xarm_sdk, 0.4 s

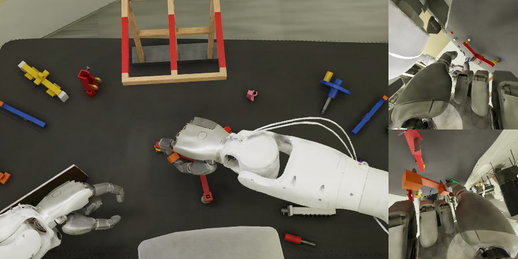R 392 89 154, -5 47 -88, -77 -58 -27, 13, tips -45 -80 193, -43 -99 194, -28 -73 100, -8 -77 94, 10 -85 84. L 280 208 130, -8 -80 -60, 100 -6 -5, 29, tips -50 73 194, -48 111 192, -28 77 99, -7 79 94, 11 85 83. Camera 170 35 1015, 32 1 -95, 2 -100 0
right.set_servo_cartesian([392.0, 89.1, 154.0, -163.3, 22.7, -46.2])
right.set_gripper_position(119)
right.move_thumb(-45.3, -80.2, 193.5)
right.move_index(-43.1, -99.4, 193.9)
right.move_middle(-28.2, -73.2, 99.5)
right.move_ring(-8.3, -77.1, 94.0)
right.move_little(10.1, -84.6, 84.0)
left.set_servo_cartesian([279.7, 208.3, 130.3, -175.4, 53.2, 90.0])
left.set_gripper_position(261)
left.move_thumb(-49.6, 73.5, 194.2)
left.move_index(-47.9, 110.7, 192.3)
left.move_middle(-28.1, 76.6, 99.1)
left.move_ring(-7.4, 79.0, 93.8)
left.move_little(11.1, 85.4, 83.4)

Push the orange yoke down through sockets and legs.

right.set_servo_cartesian([432.6, 71.0, 104.9, -176.2, 18.3, -69.4])
right.set_gripper_position(0)
right.move_thumb(-45.6, -79.6, 193.8)
right.move_index(-43.3, -99.9, 194.1)
right.move_middle(-28.3, -73.3, 99.5)
left.set_servo_cartesian([279.8, 208.3, 130.4, -175.4, 53.2, 90.0])
left.set_gripper_position(288)
left.move_thumb(-49.2, 74.3, 194.0)
left.move_index(-47.7, 110.1, 192.1)
